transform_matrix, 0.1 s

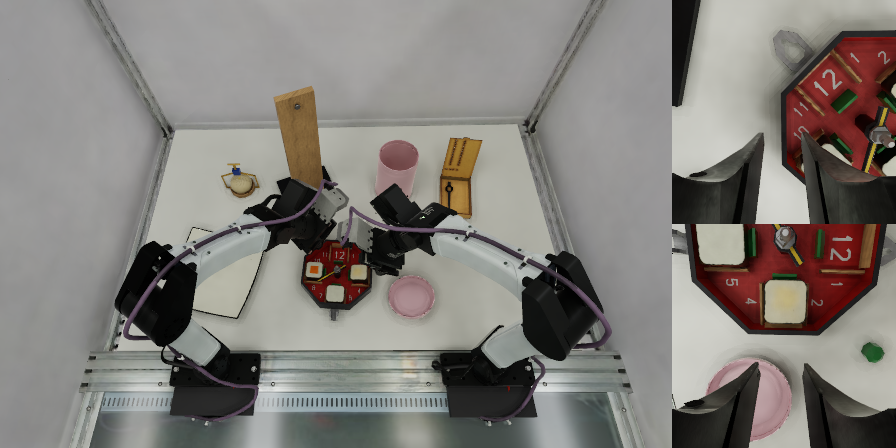R 215 -68 118, 5 52 -86, 100 -8 0, 31. L 292 80 96, 37 -42 -83, -76 -65 0, 29. Camera -160 2 970, 49 3 -87, 0 -100 -3
right matrix: 0.065 0.997 0.045 0.215 0.853 -0.079 0.517 -0.068 0.518 0.005 -0.855 0.118; gripper: 0.031
left matrix: 0.537 -0.760 0.365 0.292 -0.633 -0.650 -0.421 0.080 0.558 -0.005 -0.830 0.096; gripper: 0.029

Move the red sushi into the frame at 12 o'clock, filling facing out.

right matrix: 0.065 0.997 0.045 0.215 0.853 -0.078 0.516 -0.068 0.518 0.005 -0.855 0.118; gripper: 0.032
left matrix: 0.534 -0.758 0.374 0.293 -0.624 -0.652 -0.432 0.078 0.571 -0.002 -0.821 0.073; gripper: 0.028
